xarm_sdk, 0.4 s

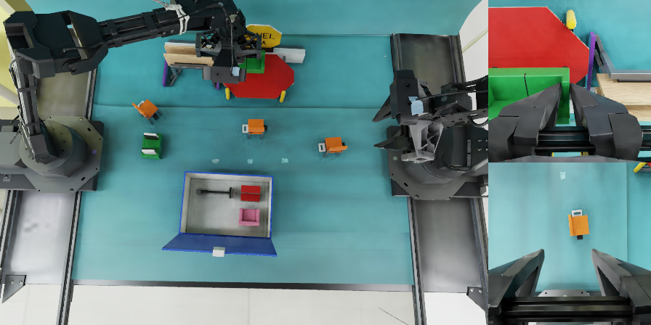R 12 -272 221, 0 48 -88, 100 -2 -1, 49. L 232 42 98, 2 1 -100, 2 100 1, 8. Camera -205 1 869, 22 0 -97, 2 -100 0
right.set_servo_cartesian([12.5, -271.8, 220.7, -179.6, -28.6, 88.9])
right.set_gripper_position(619)
left.set_servo_cartesian([231.8, 42.0, 98.2, 179.4, 0.9, 178.8])
left.set_gripper_position(100)

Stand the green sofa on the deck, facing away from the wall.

right.set_gripper_position(622)
left.set_servo_cartesian([230.1, 45.5, 78.6, 178.4, 2.3, 179.3])
left.set_gripper_position(0)
